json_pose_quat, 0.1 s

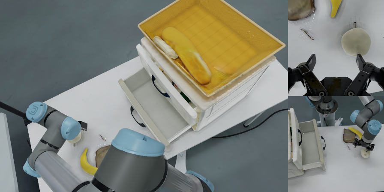R 379 489 98, 4 -7 -100, -8 99 -7, 88. Camera 149 0 1053, 39 16 -91, 6 -99 -15
{"arm": {"position": [0.379, 0.489, 0.098], "rotation": [0.020, -0.041, 0.998, -0.036], "gripper": 0.088}}

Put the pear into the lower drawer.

{"arm": {"position": [0.360, 0.542, 0.085], "rotation": [-0.002, -0.022, 1.000, 0.000]}}
